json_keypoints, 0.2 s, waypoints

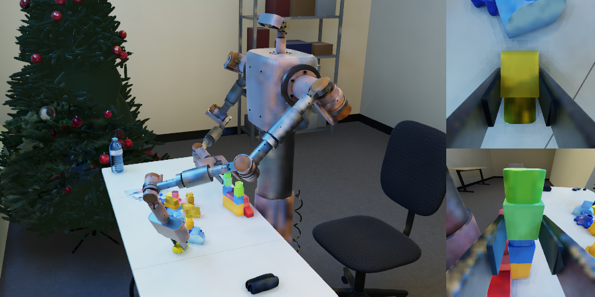R 216 -57 120, -14 96 -23, 99 15 1, 30. L 503 237 23, -40 -26 -88, -55 84 0, 30. Camera 863 1675 945, -32 -88 -34, -94 35 0
{"right": {"points": [232.6, -172.7, 147.8, 191.2, -60.8, 119.8, 240.4, -53.6, 120.4]}, "left": {"points": [551.0, 268.0, 128.5, 489.3, 257.7, 23.1, 516.8, 215.8, 23.0]}}

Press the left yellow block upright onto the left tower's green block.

{"right": {"points": [233.6, -172.5, 139.6, 198.3, -59.8, 112.1, 233.7, -54.3, 112.6]}, "left": {"points": [551.1, 267.9, 128.6, 493.3, 251.6, 23.1, 513.0, 221.5, 23.1]}}
